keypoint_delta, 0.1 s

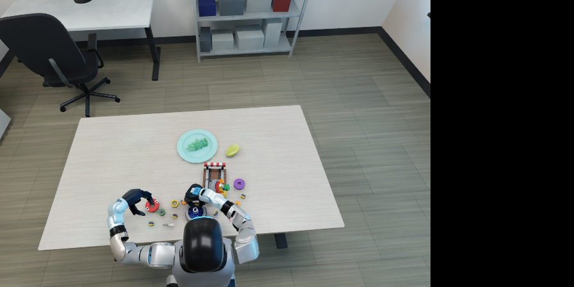R -107 1163 417, -5 83 -56, -95 13 27, 21, tips -54 68 112, -50 95 119, -62 49 36. L -322 1067 370, 50 81 -30, 51 1 86, 46, tips 4 54 125, 5 109 132, 42 42 54. Camera 1215, -1 83 56, 100 1 0

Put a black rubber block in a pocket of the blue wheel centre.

R500503500508497496493499500t500500500i500500500 L500500500503500505497500495t500500500i500500500
